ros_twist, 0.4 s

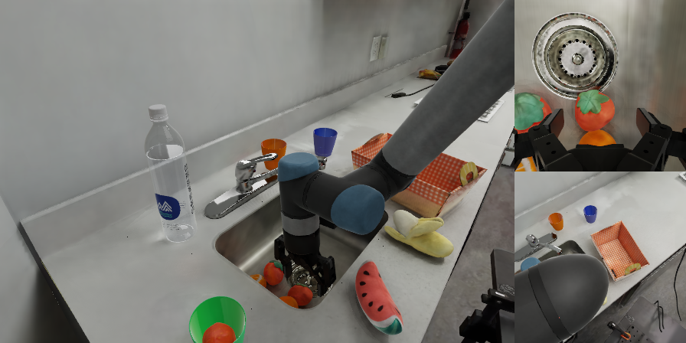R 481 63 -95, -14 1 -99, -99 -1 14, 82. Camera 250 454 457, 59 -62 -51, -73 -68 -1

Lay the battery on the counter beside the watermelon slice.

twist: {linear: {x: 0.006, y: -0.001, z: 0.045}, angular: {x: 0.00, y: 0.00, z: 0.00}}
gripper: {position: 0.082}
